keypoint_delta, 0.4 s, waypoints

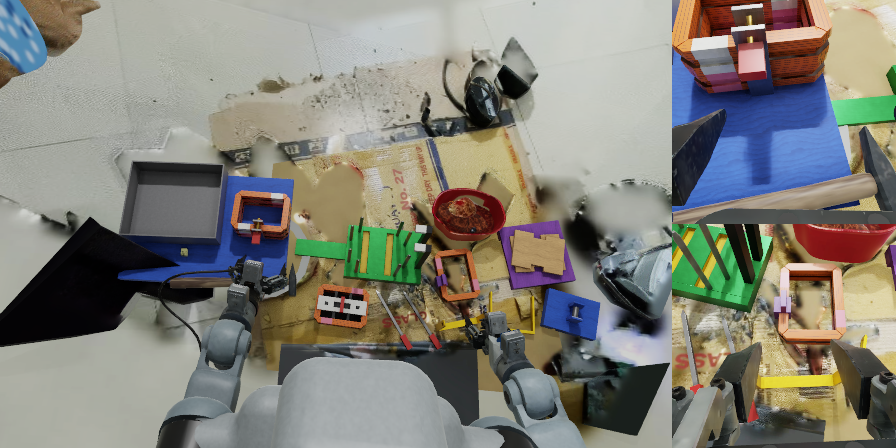R 367 1294 205, -11 76 64, 98 -2 19, 48. L -162 1287 348, 17 60 78, 98 -2 -20, 101. Camera 1518, 1 95 33, 100 -1 0

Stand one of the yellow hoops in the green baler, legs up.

R444527523536546415490549406
